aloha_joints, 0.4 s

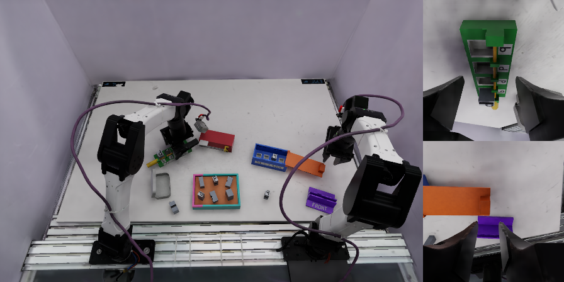R joints -18 86 65 -55 0 1, 266 -392 112, 24 -8 -97, -33 -94 0, 31. L joints -23 125 97 -61 0 36, 371 165 35, 3 -1 -100, -86 -51 -2, 78. Camera -172 7 881, 56 1 -83, -2 -100 -2
[-0.406, 2.177, 1.692, -1.058, 0.000, 0.629, 0.93, -0.321, 1.495, 1.132, -0.953, -0.006, 0.017, 0.36]

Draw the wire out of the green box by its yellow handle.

[-0.402, 2.207, 1.696, -1.057, 0.005, 0.633, 0.93, -0.321, 1.495, 1.132, -0.953, -0.006, 0.017, 0.36]
